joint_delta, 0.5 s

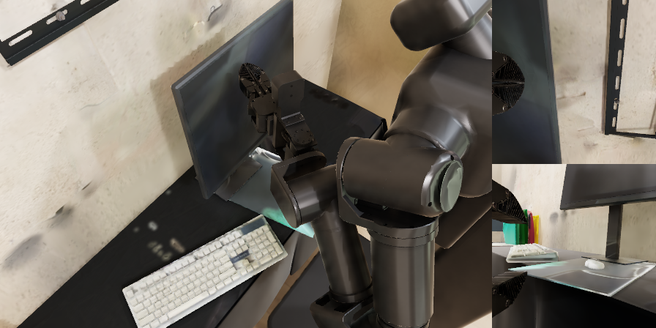R joints 38 -16 23 -72 -73 1 60, 104 -52 59, 74 67 -5, -1 -7 -100, 59. L joints 24 20 -8 -165 17 42 1, 388 76 497, 89 -46 -1, -46 -89 0, 0. Camera -27 570 1062, 38 -44 -82, -77 -63 -2

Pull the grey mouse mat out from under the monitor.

R362562536712465509564501 L421511460515534539554500
